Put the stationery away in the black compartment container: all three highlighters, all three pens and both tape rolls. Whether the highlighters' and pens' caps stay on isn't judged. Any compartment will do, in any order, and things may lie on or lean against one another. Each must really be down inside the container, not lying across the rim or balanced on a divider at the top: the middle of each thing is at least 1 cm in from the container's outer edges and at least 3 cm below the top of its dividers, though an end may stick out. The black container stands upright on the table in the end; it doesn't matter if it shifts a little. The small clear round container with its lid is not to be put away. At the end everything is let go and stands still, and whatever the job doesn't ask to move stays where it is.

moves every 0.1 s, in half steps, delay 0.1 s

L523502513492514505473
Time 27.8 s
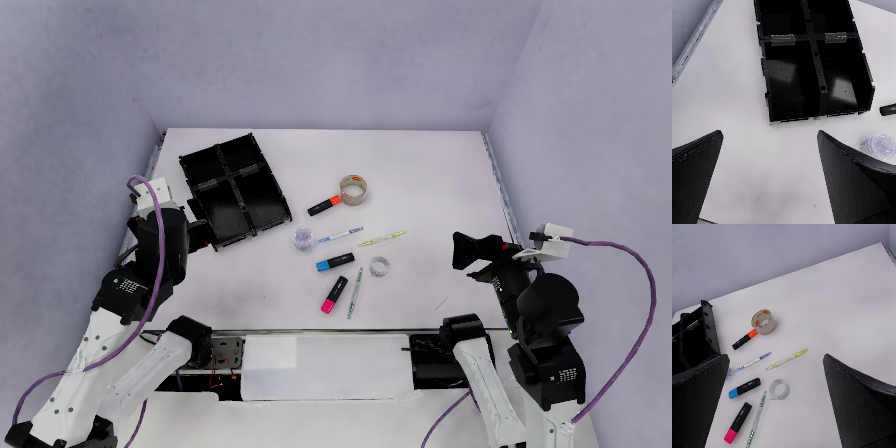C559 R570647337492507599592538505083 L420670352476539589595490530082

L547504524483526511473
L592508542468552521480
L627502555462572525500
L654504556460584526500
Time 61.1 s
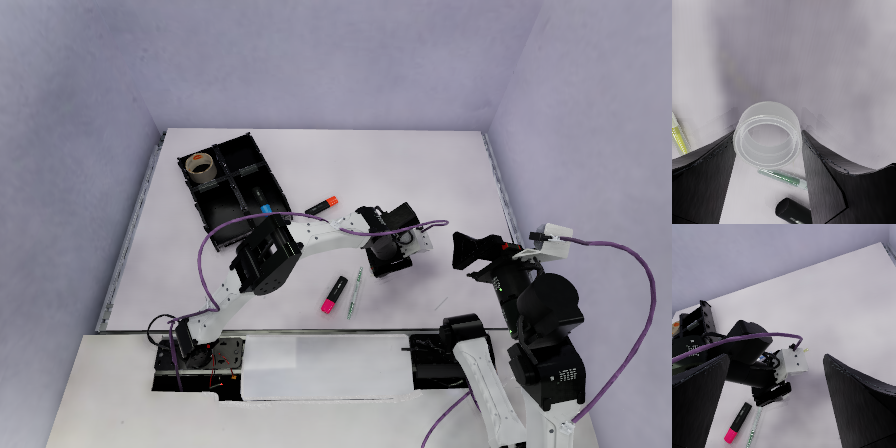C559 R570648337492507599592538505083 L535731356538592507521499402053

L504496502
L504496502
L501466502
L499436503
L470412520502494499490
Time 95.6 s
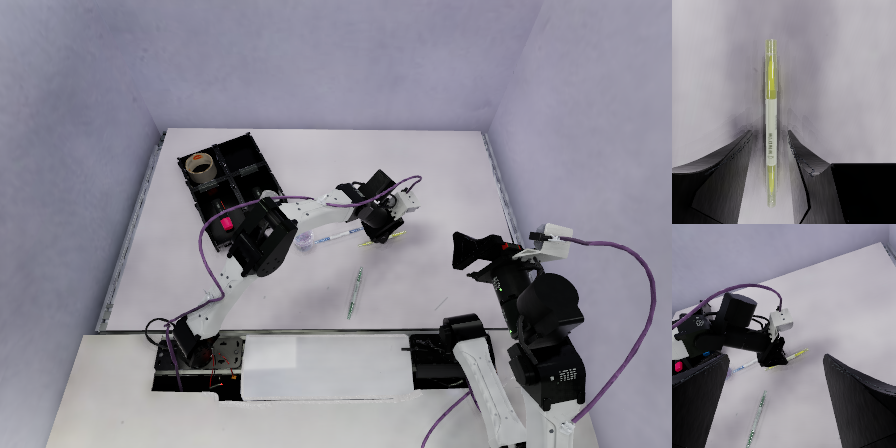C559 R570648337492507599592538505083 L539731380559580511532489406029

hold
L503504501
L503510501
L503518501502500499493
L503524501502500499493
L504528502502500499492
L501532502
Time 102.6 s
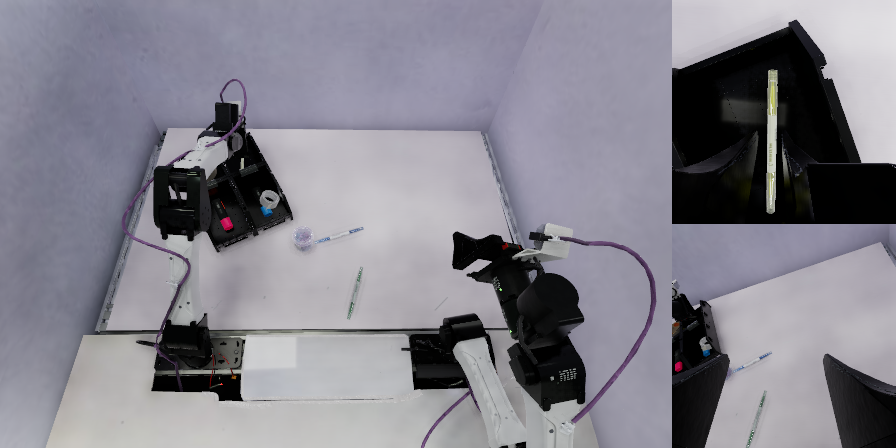C559 R570648337492507599592538505083 L426721448492569572599500511020

L501506497
L501506497
L501506497
L501506497
L501506497
L502506499
L502506499
L501506497
L501506497
L501506497
L501506497
L499506498
L499506498
L501504497
L501504497
L501478497
L499450496
L506406491498502501500
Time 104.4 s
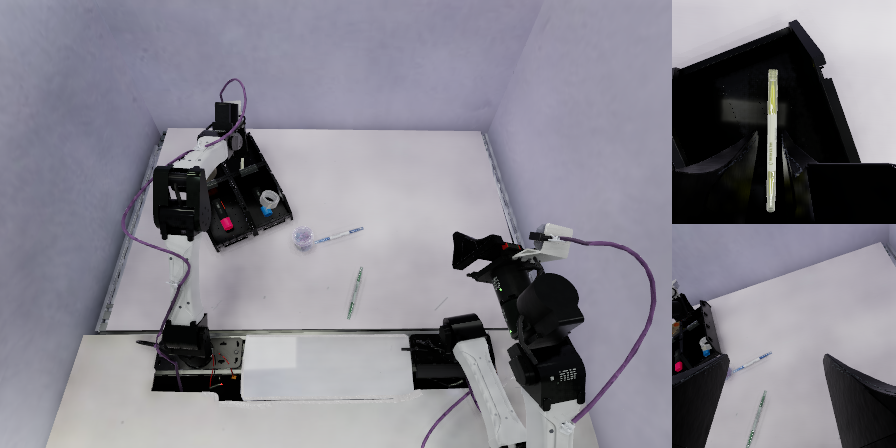C559 R570648337492507599592538505083 L426721448492570571599500511020

L513364487503504501500
L545370456501514502516
L576394423498524501516
L612444393491542504511
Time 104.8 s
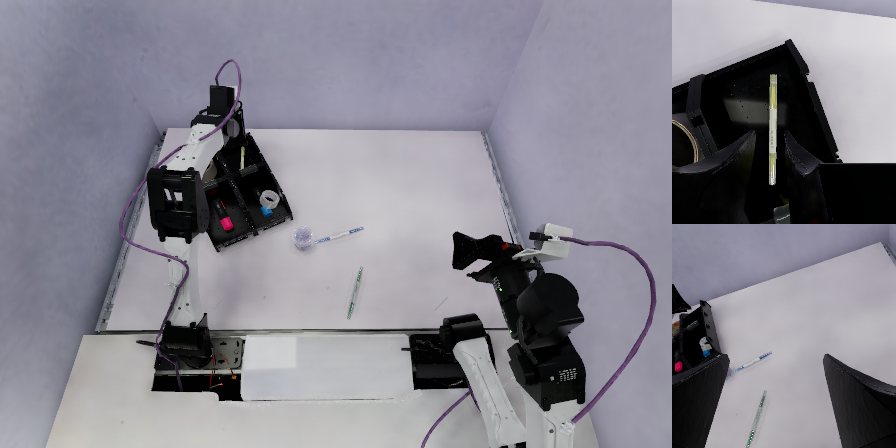C559 R570648337492507599592538505083 L428705447493569572600500510030

L634494376484556508500
L635528370481568510500
L632542373481574510500
L628538375485578510500
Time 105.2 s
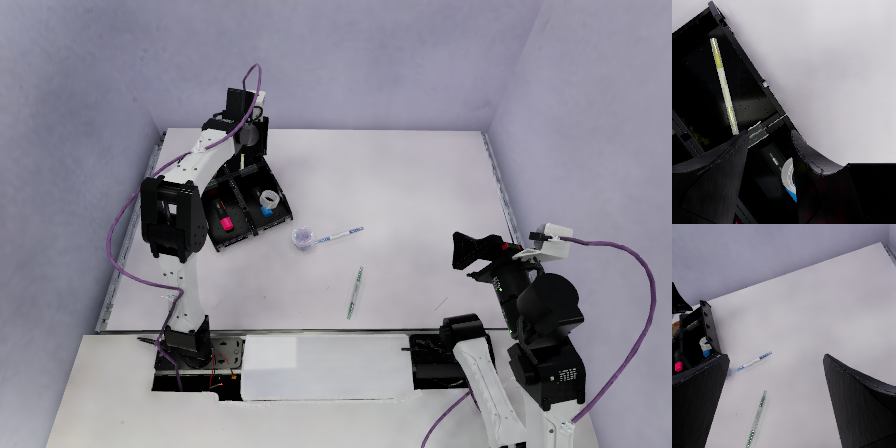C559 R570648337492507599592538505083 L448699429510572568599501484036

L629526379489580509500
L631526378491582508500
L633528379493584507500
L630538374492586505500
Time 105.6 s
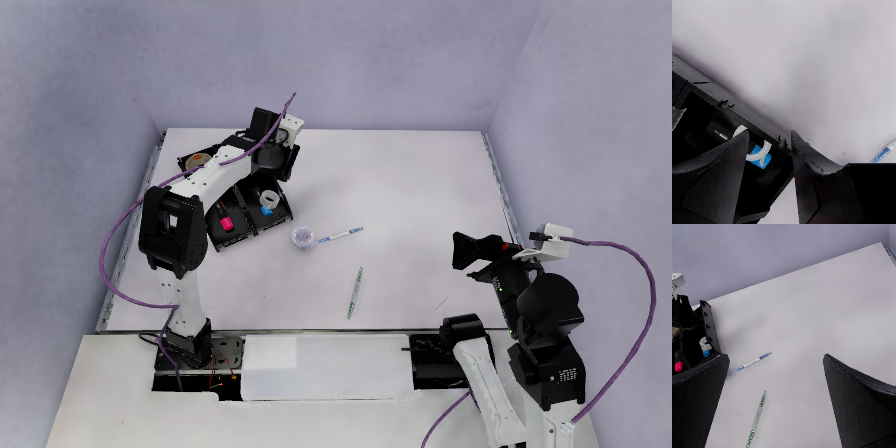C559 R570648337492507599592538505083 L469702412531577556586502449036

L626546372490586507500
L623554374492584505500
L619558376493580504500
L603570394493566504500
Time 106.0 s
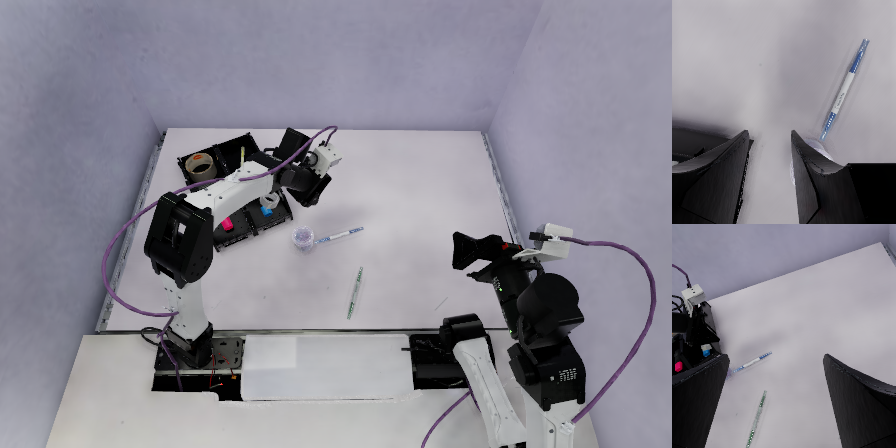C559 R570648337492507599592538505083 L487706397547579540563502422036

L588580418496552501500
L560584453496534501500
L538596475496522501500
L517582489495512503500
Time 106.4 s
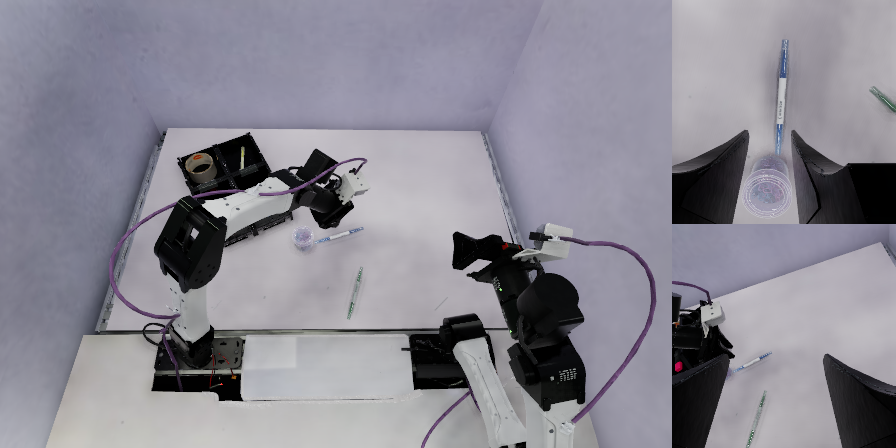C559 R570648337492507599592538505083 L504712382557579524538501407036

L507562493495508503500
L506542494497508502500
L503536493497506502500
L502538492495506503500
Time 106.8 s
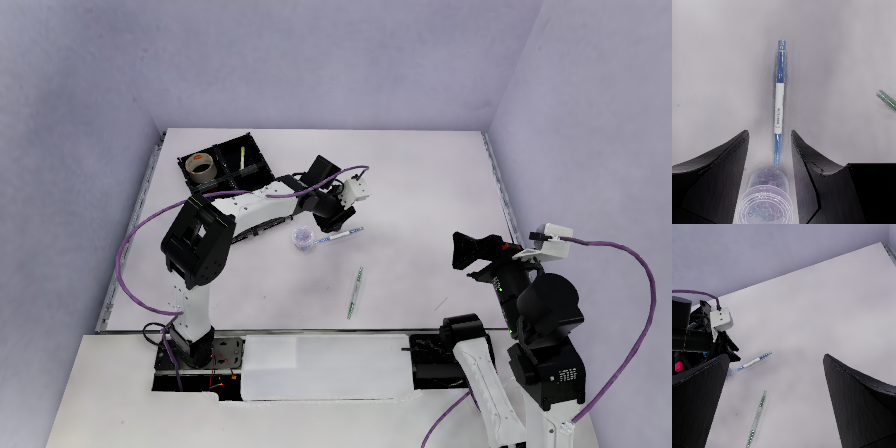C559 R570648337492507599592538505083 L505716382557579523537501407036

L500538488493506504500
L498538489493506504500
L497530488493506504500
L499516491
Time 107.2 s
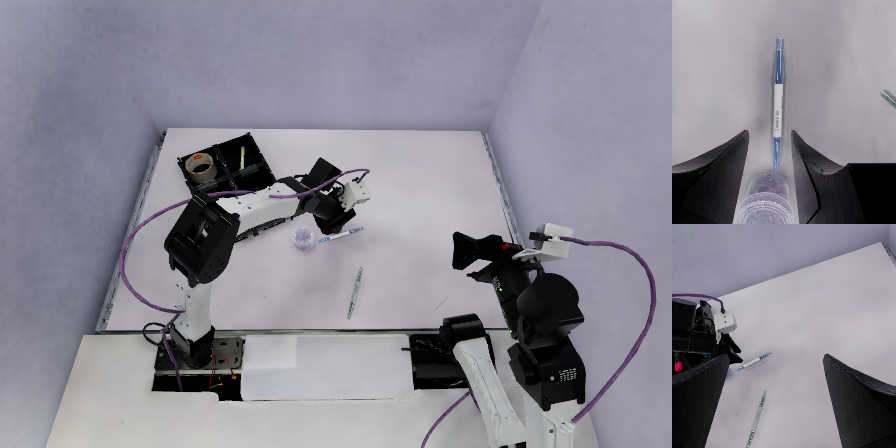C559 R570648337492507599592538505083 L505720382556580521535500406036

hold
L502496499
L500496500
hold
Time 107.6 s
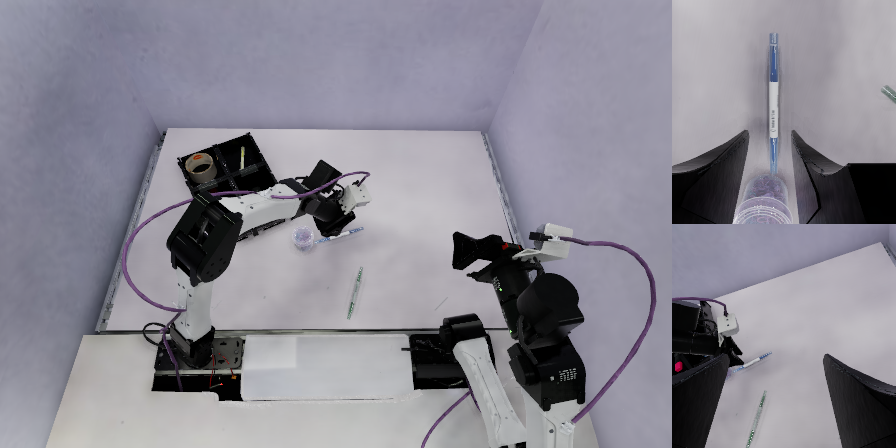C559 R570648337492507599592538505083 L505722381556580519533500406036

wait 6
L500496500
L501496502
L501496502
L501496502
L502494503
L501496502
L508514504
L513532506
L516546506
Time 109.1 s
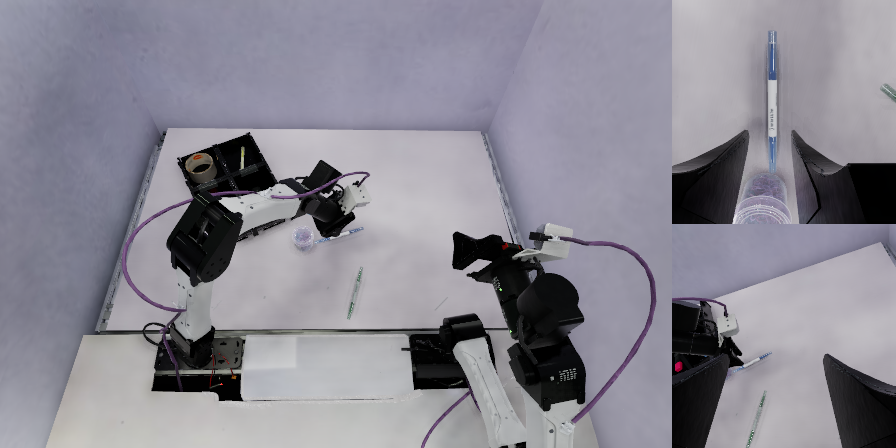C559 R570648337492507599592538505083 L505722381556581519533499406036

L518558505
L512554504
L509546503
L503534501
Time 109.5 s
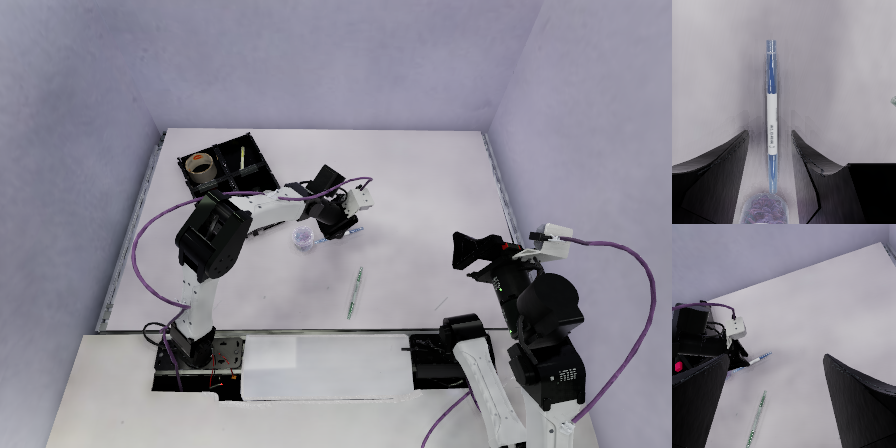C559 R570648337492507599592538505083 L507727382557580519532500405036

L499528498
L497524495
L496524493
L496524493
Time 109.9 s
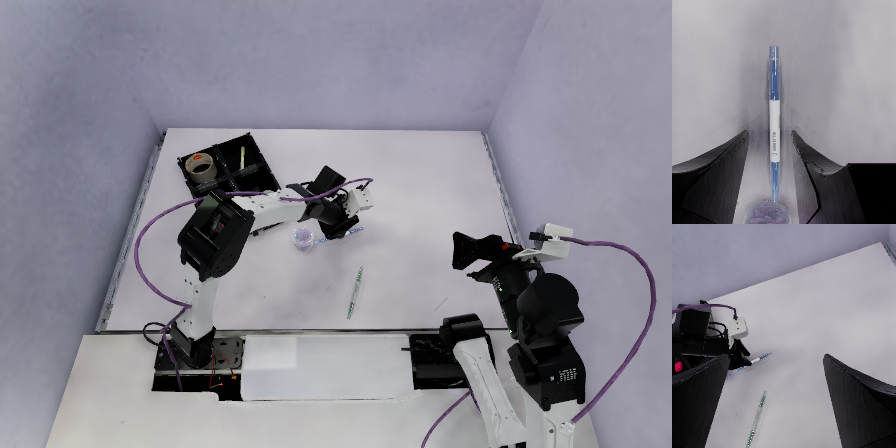C559 R570648337492507599592538505083 L508728383557580520532500405036

L495524492
L496522493
L495516496
L498506501
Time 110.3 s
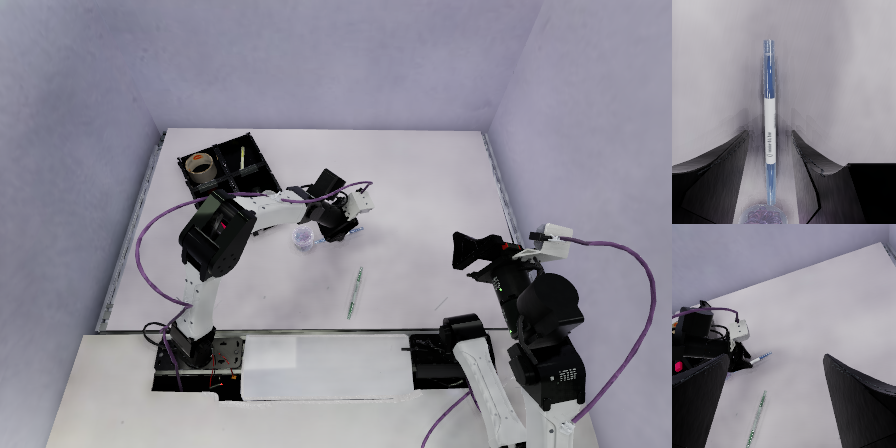C559 R570648337492507599592538505083 L507730382557580519532499405036

hold
L499498503
hold
hold
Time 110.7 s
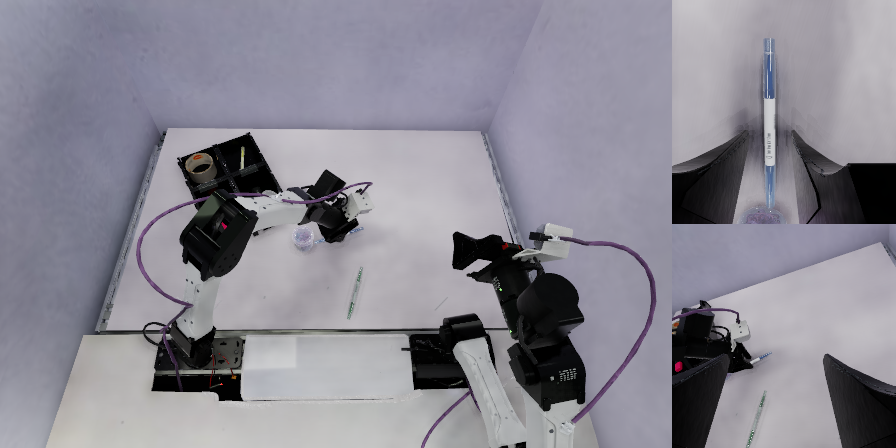C559 R570648337492507599592538505083 L507731382556580519533499406036

hold
hold
L500502500500500500490
L500506500500500500490
L500506500500500500467
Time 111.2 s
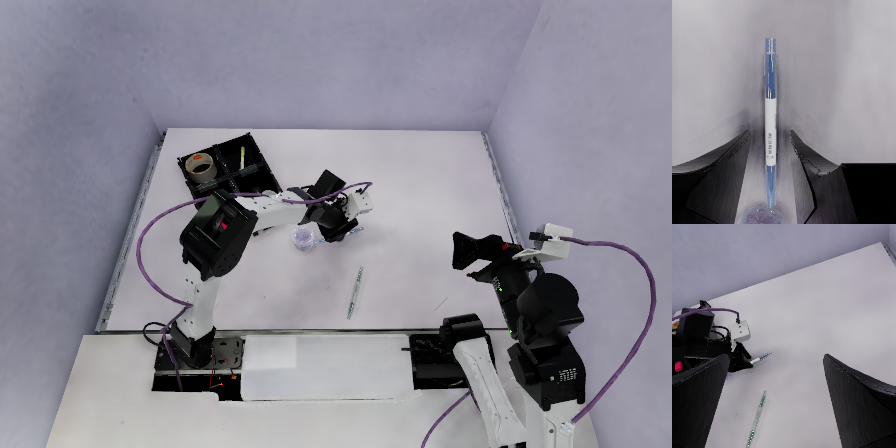C559 R570648337492507599592538505083 L507731382556580520533500406030

L500506500500500500473
L499506498500500500484
L499506498500500500493
L499506498500500500493
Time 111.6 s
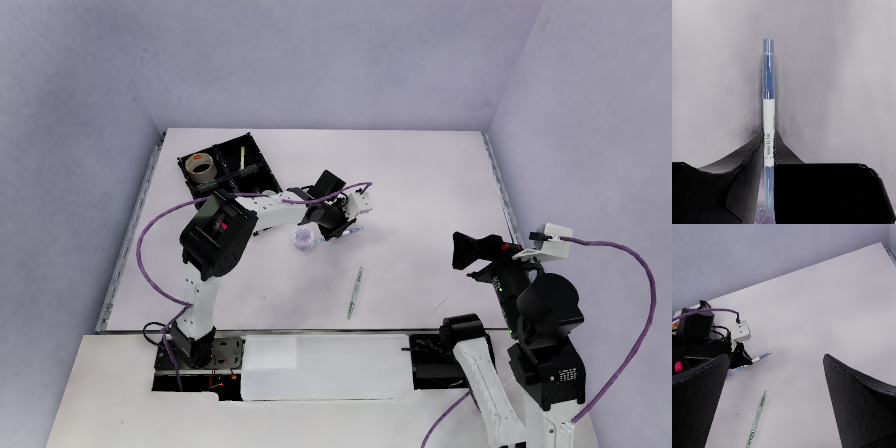C559 R570648337492507599592538505083 L507731382556580520533500406008

L499506498500500500493
L498506497
L498506497
L495472496
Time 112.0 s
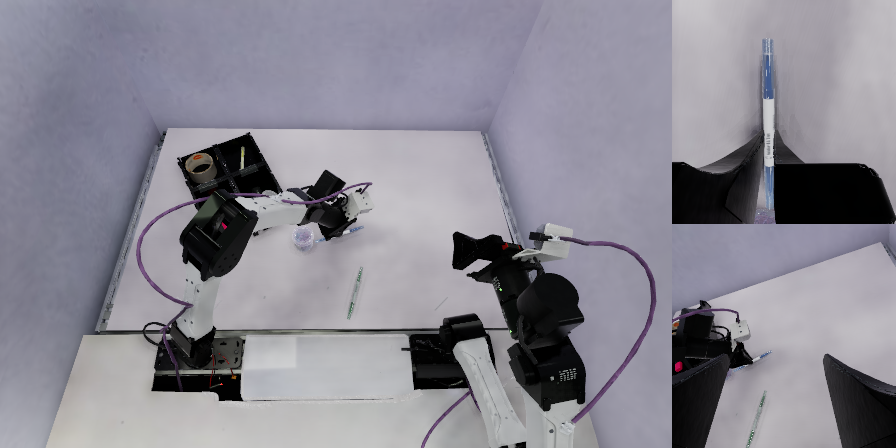C559 R570648337492507599592538505083 L508731383557580521534501406008

L494436494
L487384499497498502493
L483332507498496501493
L457312540505480497493
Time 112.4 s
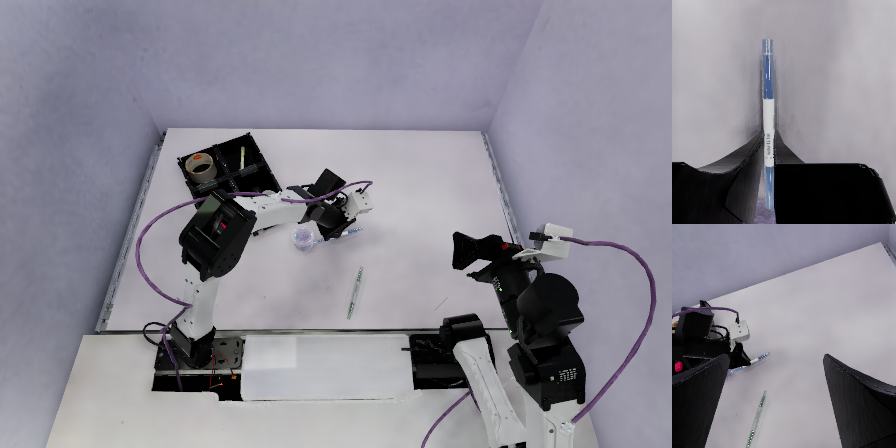C559 R570648337492507599592538505083 L506728381554582518534498406008

L429318566510466493493
L381362592507444496493
L351400612505426497493
L342424623507416496493
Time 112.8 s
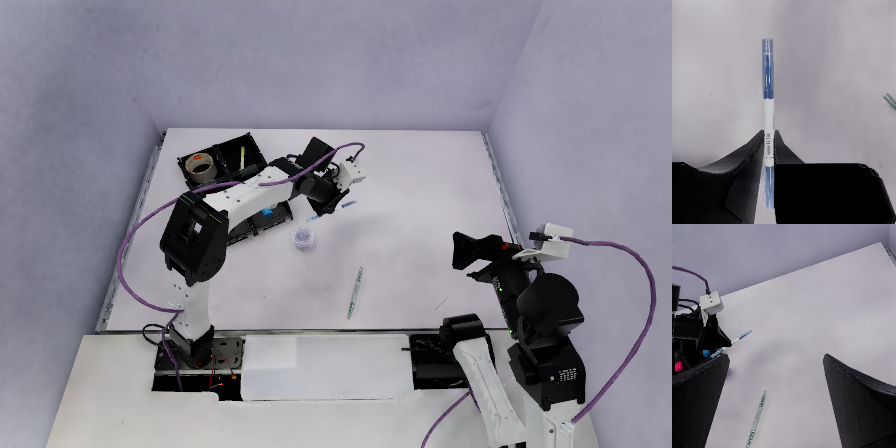C559 R570648337492507599592538505083 L498708391552580529548500412008

L346426626510412493493
L352420631518412491493
L353418637521412488493
L350432639522412490493
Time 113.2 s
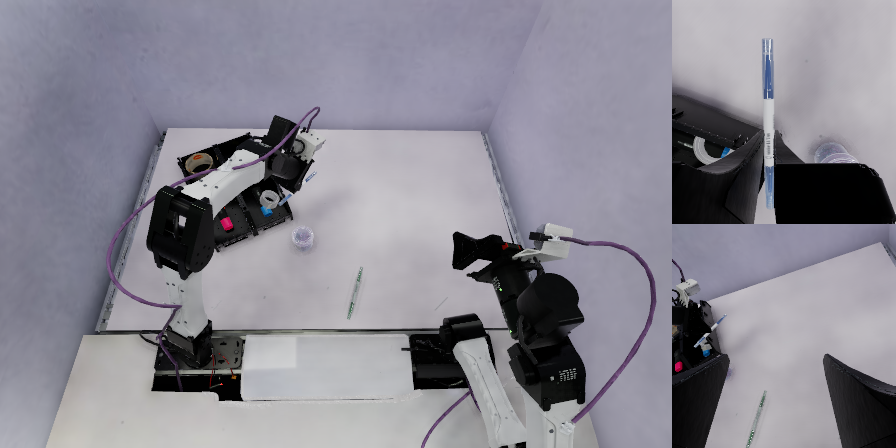C559 R570648337492507599592538505083 L474704407535580548580501440008

L349446642522414490493
L348462643522416490493
L347470642521420491493
L349466635520432494493
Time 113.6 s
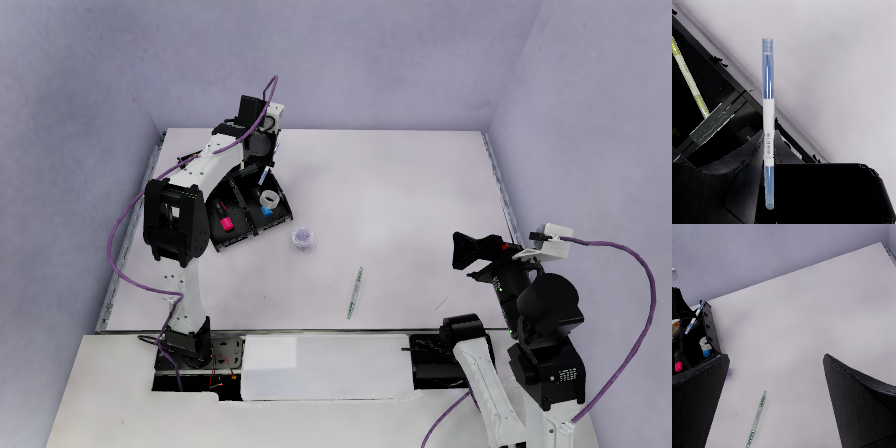C559 R570648337492507599592538505083 L452701426514576563597501477008

L353458630520442494493
L376478603515456497493
L396500578509468499493
L432538542504480499493
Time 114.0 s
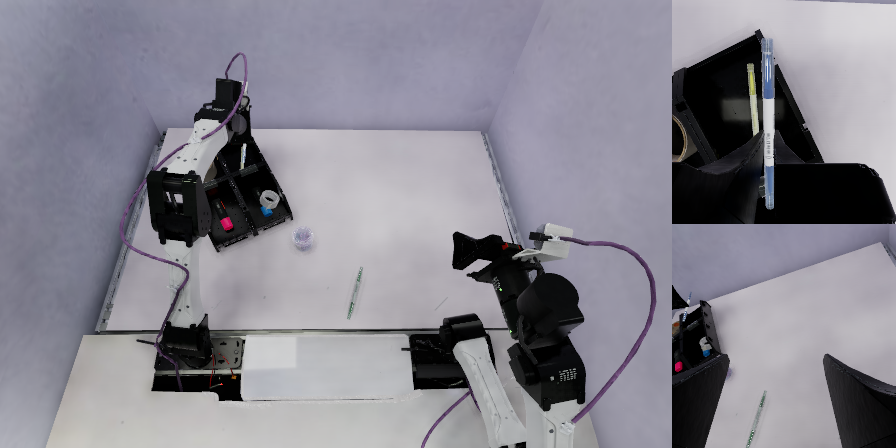C559 R570648337492507599592538505083 L433702445497571571600500504008

L460560524503490501493
L480566513506494501493
L487570513510496501493
L490554518513496501493
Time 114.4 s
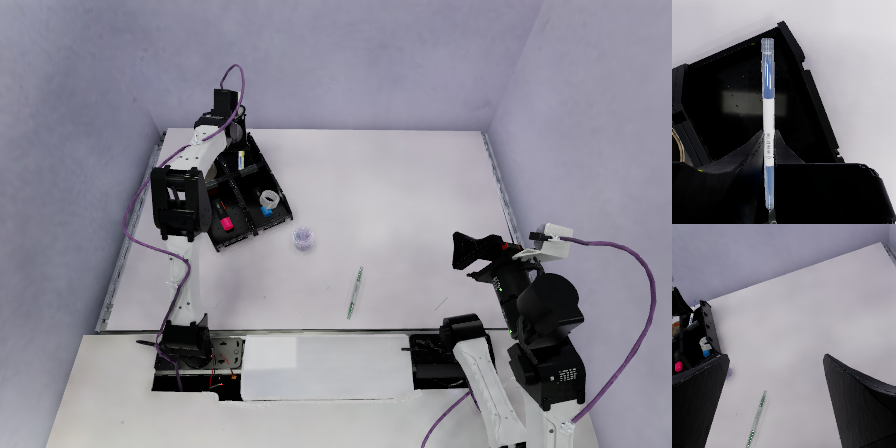C559 R570648337492507599592538505083 L429713446494573568600500508008

L492538520513496501493
L492506527514496500493
L490486525514496500493
L491478523513496501514
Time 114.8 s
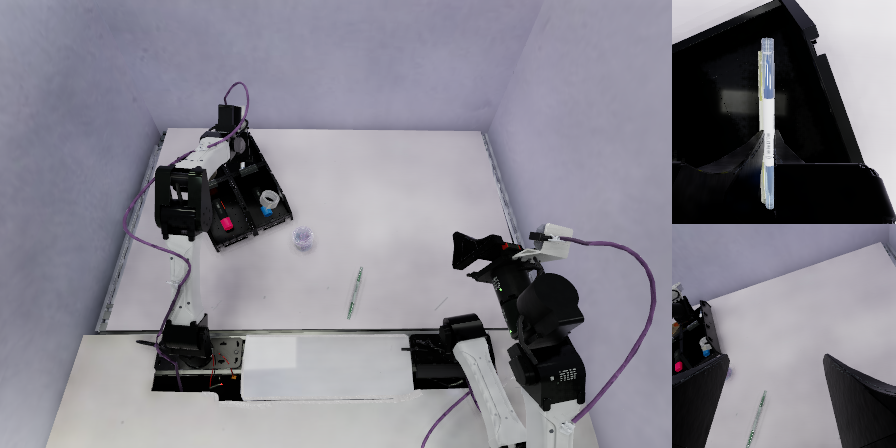C559 R570648337492507599592538505083 L428724445494573568600500509008

L492480517510498501513
L490482514508498502512
L488484510506496501500
L491486508
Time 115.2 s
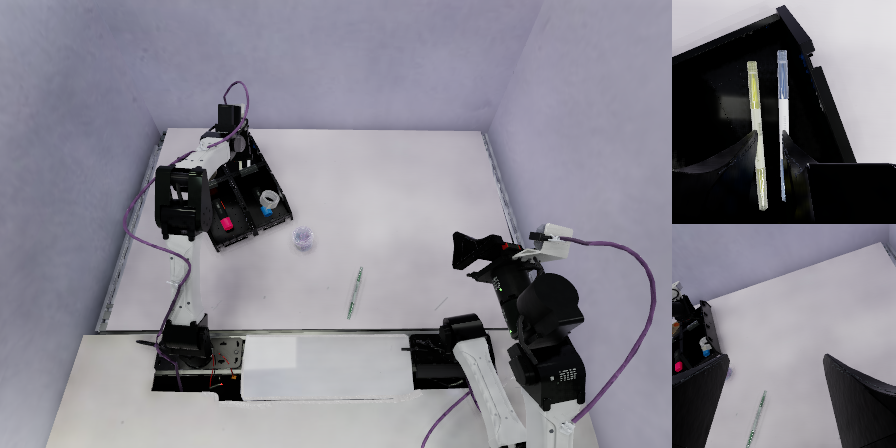C559 R570648337492507599592538505083 L429723447494571570600499509020

L492488505
L493488504
L494488506
L496488505
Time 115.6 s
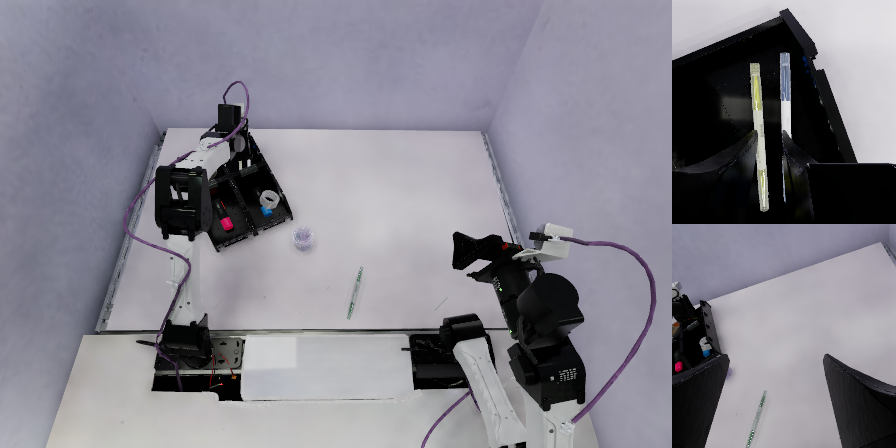C559 R570648337492507599592538505083 L428723447493571570600500510020

L496490505
L496488505
L496490505
L496490505
L498492504
L498494501
hold
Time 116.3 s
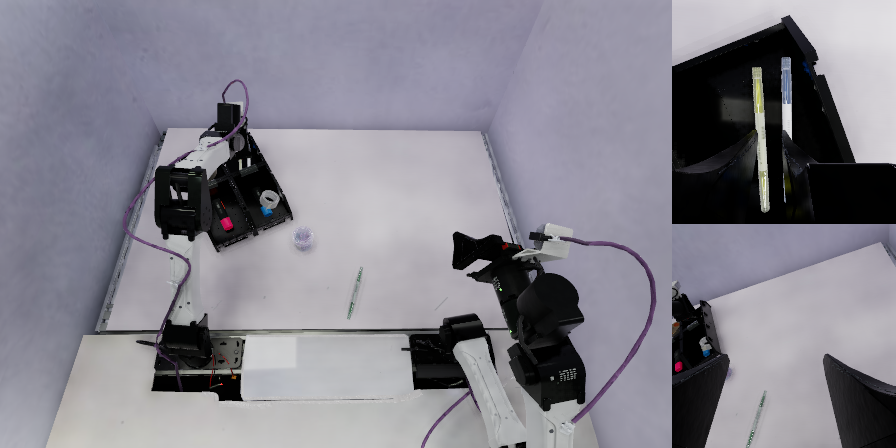C559 R570648337492507599592538505083 L428722448493570571599500510020

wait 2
L499472498
L501444497
L503402491
L508370480500502500500
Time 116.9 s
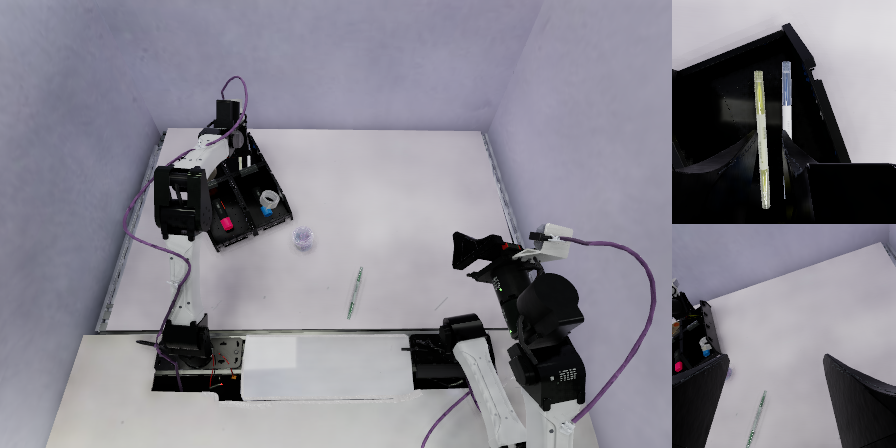C559 R570648337492507599592538505083 L428718449493570571599500510020

L531382446497506499515
L553398417497508499516
L586434379493510497511
L612474357491510497500
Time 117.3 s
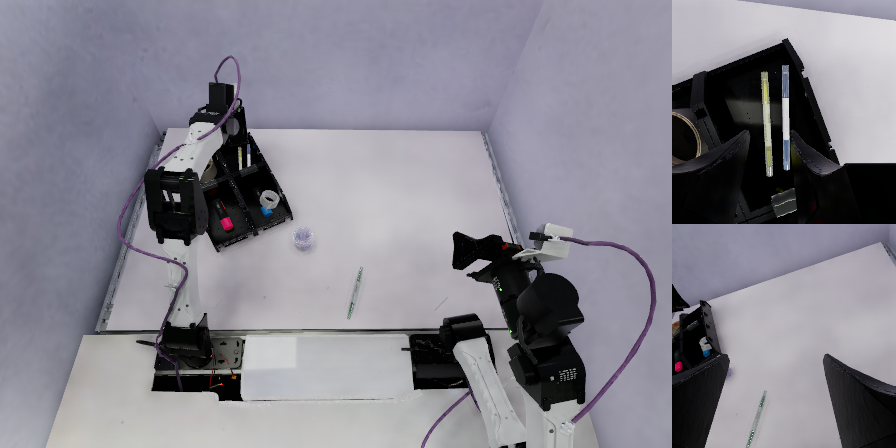C559 R570648337492507599592538505083 L429702444493569572599499510035

L629506346487508494500
L626518350487502494500
L616516357488498493500
L607512360491494494500
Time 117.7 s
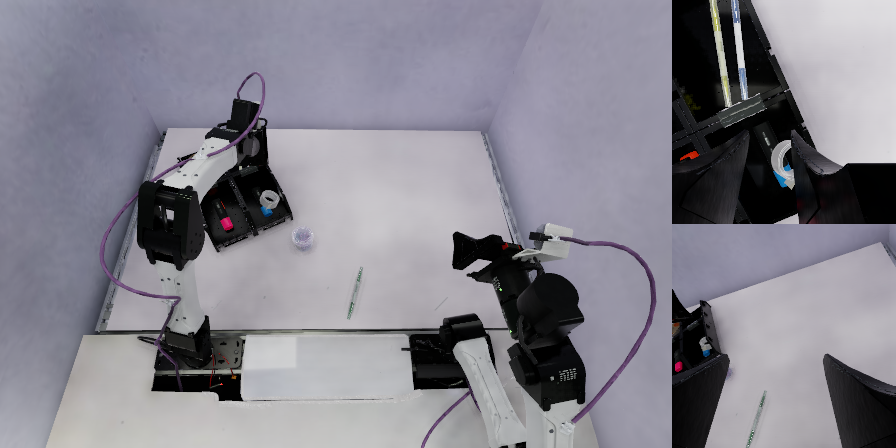C559 R570648337492507599592538505083 L448701421498574567600498505036

L604514355491496497500
L600518350489496498500
L599524344488498500500
L593530343487500502500
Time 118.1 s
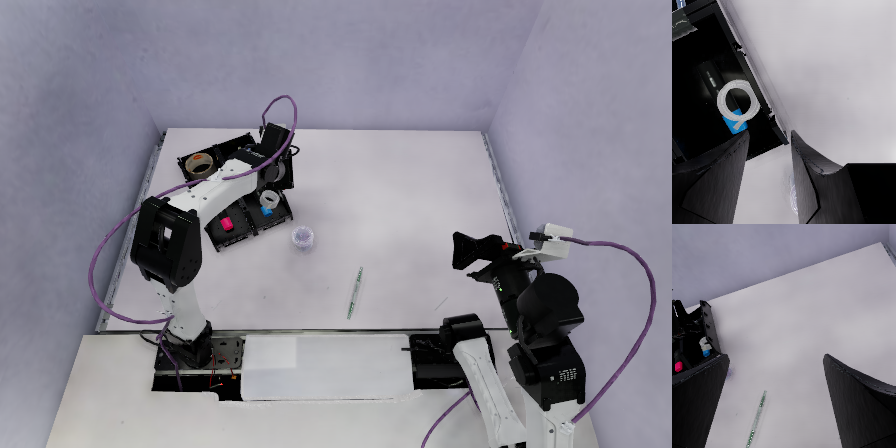C559 R570648337492507599592538505083 L466702401502576565600495503036

L589534341489502505500
L586534343490504507500
L583534342491506508500
L580532345492508510500
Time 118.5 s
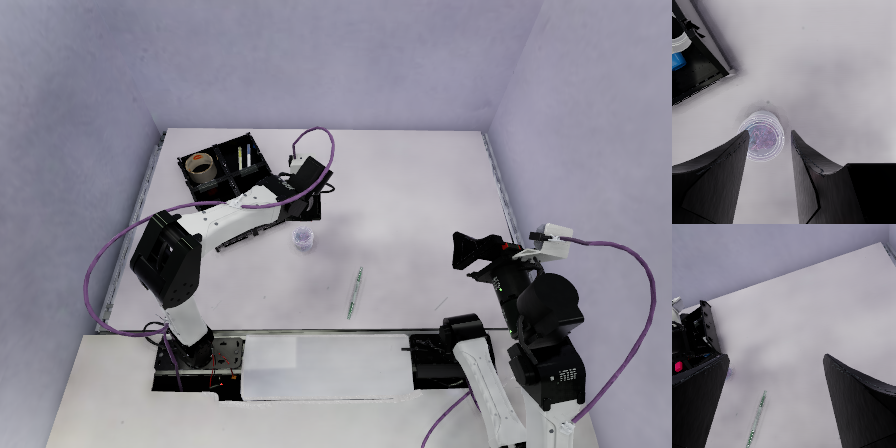C559 R570648337492507599592538505083 L485705379506579561600494497036

L575534345495510511500
L571536346496510512500
L568542352497514514500
L568548360498518516500
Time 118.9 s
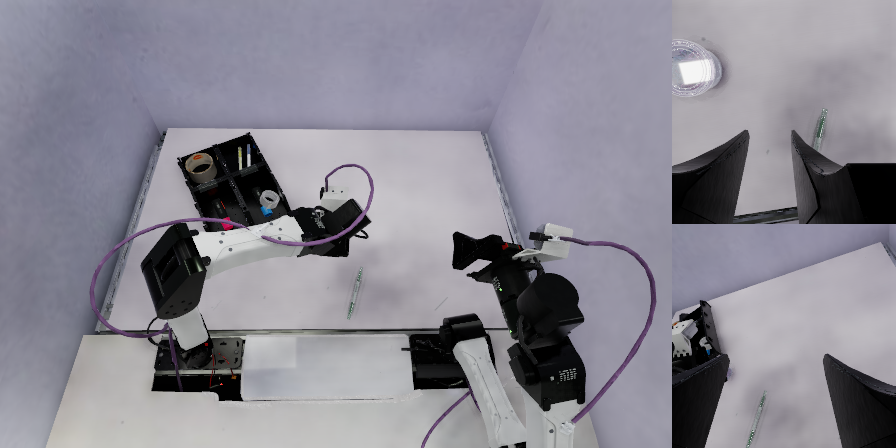C559 R570648337492507599592538505083 L502706356513579560599494487036

L560564387500518514500
L554570412500516512500
L532570450502510511500
L518570481504504507500
